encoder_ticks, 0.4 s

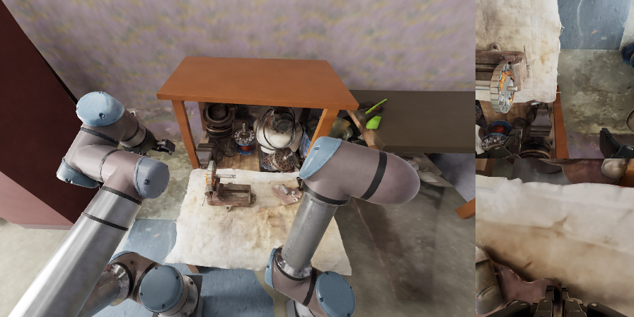R joints 65 -69 114 -127 -80 143, 524 -311 16, -5 21 -98, 20 -96 -22, 10. L joints 73 -127 112 -103 -80 -16, 372 330 422, 49 2 -87, -3 100 1, 88. Camera -114 20 895, 70 3 -71, 4 -100 -1
2785,1262,3340,602,1138,3674,10,2876,603,3324,882,1134,1869,88

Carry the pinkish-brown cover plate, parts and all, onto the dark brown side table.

2776,1244,3370,582,1144,3713,10,2876,603,3324,882,1134,1869,88
